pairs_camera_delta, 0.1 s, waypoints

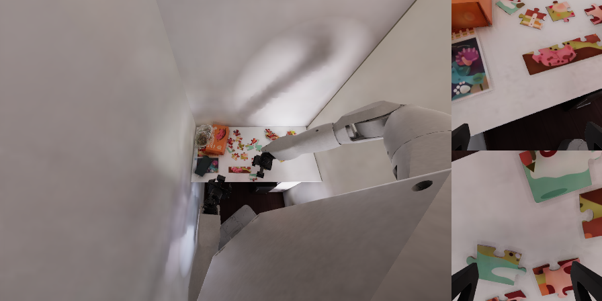R 236 108 979, 3 45 89, -95 -27 16, 73. L -21 192 864, 26 -36 89, 94 31 -15, 89. Base. Head -38 65. Camera 983, 0 -44 -90

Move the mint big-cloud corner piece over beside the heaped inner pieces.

R: position x=-25 y=+14 z=-6 rotation rx=+0.5 ry=-1.9 rz=-3.9 grip=+1 | L: position x=+0 y=+1 z=+0 rotation rx=-0.2 ry=-0.2 rz=+0.0 grip=-1 | base forward=+0 left=+0 turn_left=+0.0 | head pan=+0.0 tilt=-0.1
